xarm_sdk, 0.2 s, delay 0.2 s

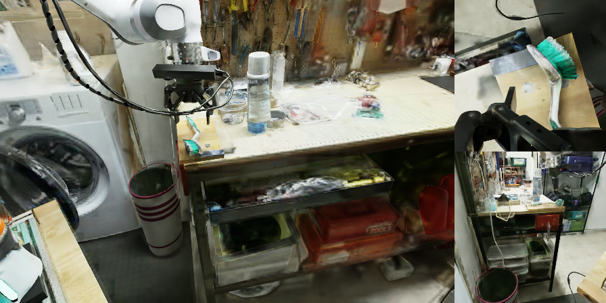R 524 -17 97, -12 -10 -99, -65 76 0, 87. Camera 167 -582 428, 54 63 -55, 74 -67 -4
arm.set_servo_cartesian([524.0, -17.3, 96.7, 179.9, -9.0, -139.3])
arm.set_gripper_position(850)

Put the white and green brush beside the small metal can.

arm.set_servo_cartesian([532.2, -18.3, 95.5, 180.0, -10.2, -137.5])
